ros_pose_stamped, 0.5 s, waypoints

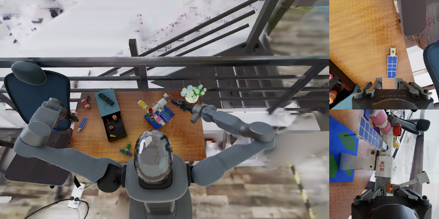R 549 -101 197, 56 76 -33, 16 30 94, 18. L 438 575 149, 23 -3 -97, 32 95 4, 27. Camera -157 -35 1370, 48 -1 -88, -2 -100 0
right_pose: {position: {x: 0.5486, y: -0.1011, z: 0.1969}, orientation: {x: 0.236, y: 0.782, z: 0.544, w: 0.192}}
right_gripper: {position: 0.0182}
left_pose: {position: {x: 0.4383, y: 0.5749, z: 0.1488}, orientation: {x: 0.161, y: 0.980, z: 0.002, w: 0.117}}
left_gripper: {position: 0.0272}

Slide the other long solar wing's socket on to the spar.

right_pose: {position: {x: 0.5488, y: -0.1013, z: 0.1969}, orientation: {x: 0.236, y: 0.782, z: 0.544, w: 0.192}}
right_gripper: {position: 0.0186}
left_pose: {position: {x: 0.4358, y: 0.6085, z: 0.1036}, orientation: {x: 0.164, y: 0.986, z: -0.007, w: 0.003}}
left_gripper: {position: 0.0284}
